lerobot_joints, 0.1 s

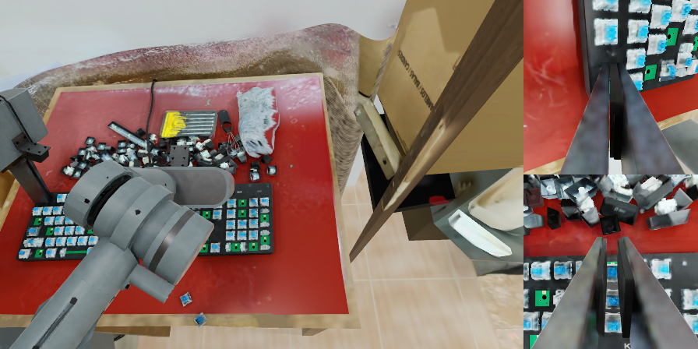R joints 12 106 44 -36 49 66 -32, 584 157 46, 11 48 -87, 93 -36 -8, 7. L joints -137 -106 98 -126 -12 134 3, 309 259 31, -15 -40 -90, -32 -84 43, 0. Camera 640 -128 505, 11 48 -87, 93 -36 -8
{"right_j1.pos": 12.1, "right_j2.pos": 106.2, "right_j3.pos": 43.6, "right_j4.pos": -36.3, "right_j5.pos": 48.5, "right_j6.pos": 65.6, "right_j7.pos": -32.5, "right_grip.pos": 8, "left_j1.pos": -137.0, "left_j2.pos": -106.2, "left_j3.pos": 98.0, "left_j4.pos": -126.1, "left_j5.pos": -12.3, "left_j6.pos": 133.9, "left_j7.pos": 3.5, "left_grip.pos": 0}

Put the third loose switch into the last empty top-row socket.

{"right_j1.pos": 12.7, "right_j2.pos": 106.8, "right_j3.pos": 43.6, "right_j4.pos": -34.8, "right_j5.pos": 48.4, "right_j6.pos": 65.3, "right_j7.pos": -32.9, "right_grip.pos": 3, "left_j1.pos": -137.0, "left_j2.pos": -106.2, "left_j3.pos": 98.0, "left_j4.pos": -126.1, "left_j5.pos": -12.3, "left_j6.pos": 133.9, "left_j7.pos": 3.5, "left_grip.pos": 0}
